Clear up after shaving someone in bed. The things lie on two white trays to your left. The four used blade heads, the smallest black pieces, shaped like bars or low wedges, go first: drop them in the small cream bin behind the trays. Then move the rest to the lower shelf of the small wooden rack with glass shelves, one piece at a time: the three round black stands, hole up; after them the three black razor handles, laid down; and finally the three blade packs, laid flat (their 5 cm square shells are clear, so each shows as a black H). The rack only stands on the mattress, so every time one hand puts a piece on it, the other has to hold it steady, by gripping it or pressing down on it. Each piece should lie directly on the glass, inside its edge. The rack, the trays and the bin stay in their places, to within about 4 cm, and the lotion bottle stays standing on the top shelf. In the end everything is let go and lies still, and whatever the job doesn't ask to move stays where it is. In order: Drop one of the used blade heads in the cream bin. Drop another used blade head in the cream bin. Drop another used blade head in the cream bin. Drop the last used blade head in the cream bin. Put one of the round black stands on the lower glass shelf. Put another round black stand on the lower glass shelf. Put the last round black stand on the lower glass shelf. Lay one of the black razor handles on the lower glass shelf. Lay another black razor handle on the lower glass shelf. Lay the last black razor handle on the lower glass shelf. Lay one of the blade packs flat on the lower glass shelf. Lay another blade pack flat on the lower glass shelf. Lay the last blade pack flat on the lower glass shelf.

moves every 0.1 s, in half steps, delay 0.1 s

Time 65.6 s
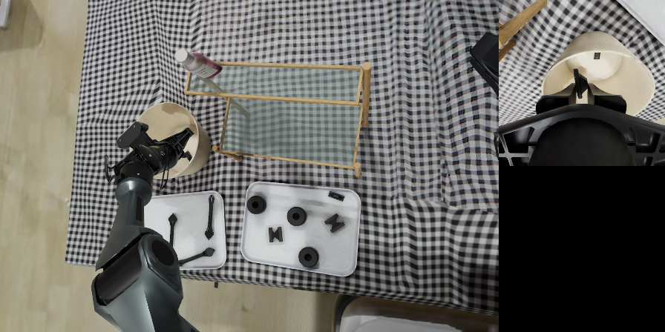C571 R530608296434503575474406480051 L388691287480593531421504438018

R500486500 L455470528503502508519
R500484500 L471472524505502509500
R500484500 L494466515509498507500
R500484500 L511458505511494505500
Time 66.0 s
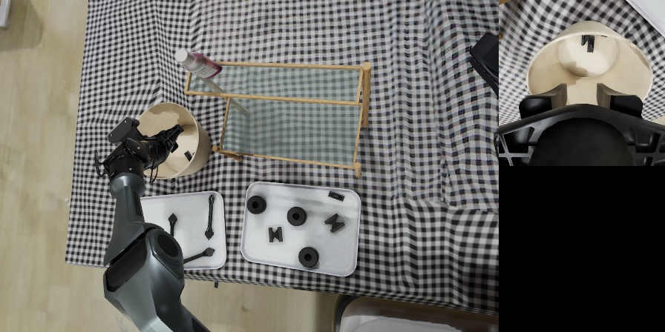C571 R530608296434502575474406480051 L383693289480594529421502439039

R500484500 L546460478512484500493
R500484500 L574460460516478498493
R500484500 L607476450519472493500
R500486500 L624492448521468491500
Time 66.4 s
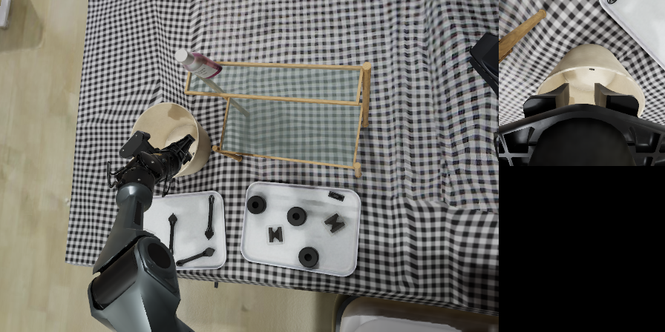C571 R530608296434502575474406480051 L393694280482594528427506432033

R500488500 L637514454521466487500
R500490500 L645530463522464483500
R500490498 L649544465520466481500
R500492498 L654554462520464479500
